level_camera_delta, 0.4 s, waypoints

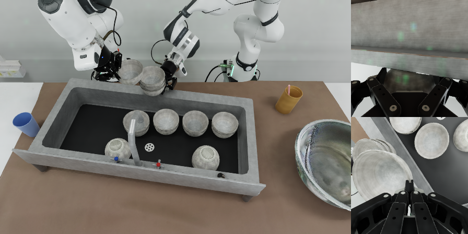R -211 594 610, 25 94 21, -66 33 -68, 3. L -90 759 697, -47 10 -88, 88 1 -47, 86. Camera 895, 1 81 58, 100 -2 0

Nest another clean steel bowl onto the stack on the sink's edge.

R561487540501502504497 L500500500500500500496
